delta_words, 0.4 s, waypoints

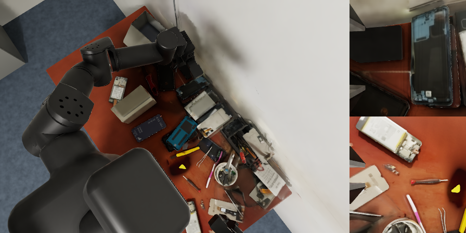R 184 919 -282, -20 96 20, 70 0 71, 23. L 37 988 415, 0 100 0, -87 0 -50, 78. Camera 1048, 0 99 16, 100 0 0

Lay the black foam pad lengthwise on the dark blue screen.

R right 0 open 2 L right 12 down 11 away 8 ccw 3 close 1
